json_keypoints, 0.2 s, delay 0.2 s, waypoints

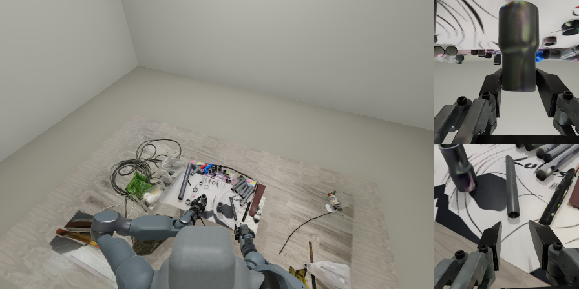R 352 -184 52, 81 13 -58, 15 -99 0, 31. L 503 29 91, 81 -30 -50, 34 94 0, 34. Camera -88 -18 1243, 68 -3 -74, 0 -100 3
{"right": {"points": [254.7, -199.4, 120.7, 347.7, -159.0, 51.6, 355.6, -209.5, 51.6]}, "left": {"points": [405.9, 65.2, 151.4, 512.8, 55.0, 91.3, 494.1, 4.0, 91.3]}}

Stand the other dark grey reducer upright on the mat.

{"right": {"points": [254.6, -199.2, 120.4, 347.6, -159.4, 51.2, 355.4, -208.6, 51.3]}, "left": {"points": [406.6, 65.5, 136.1, 507.4, 39.7, 75.3, 500.6, 20.9, 75.5]}}
